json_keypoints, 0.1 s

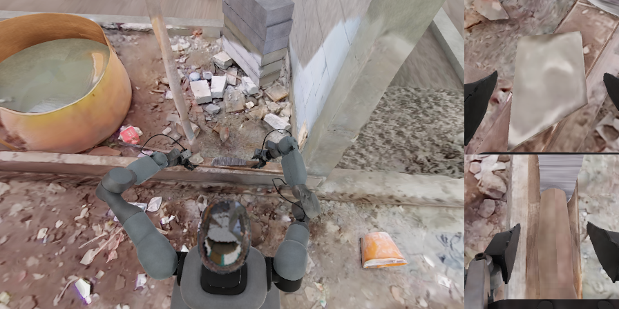R 634 -112 349, 2 59 -81, 100 -2 1, 61. L 642 241 354, 47 -52 -71, -83 -53 -17, 91. Camera -84 -22 1681, 50 2 -86, 6 -100 1
{"right": {"points": [631.5, -182.6, 446.4, 593.5, -111.0, 349.0, 674.6, -112.6, 350.0]}, "left": {"points": [584.8, 302.7, 440.0, 595.1, 211.3, 344.9, 687.9, 270.0, 363.9]}}

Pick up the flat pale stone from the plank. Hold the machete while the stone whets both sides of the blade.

{"right": {"points": [626.4, -189.6, 473.6, 589.7, -117.6, 376.0, 671.1, -121.2, 376.8]}, "left": {"points": [573.7, 306.5, 467.6, 586.5, 215.4, 372.4, 678.1, 277.3, 391.4]}}
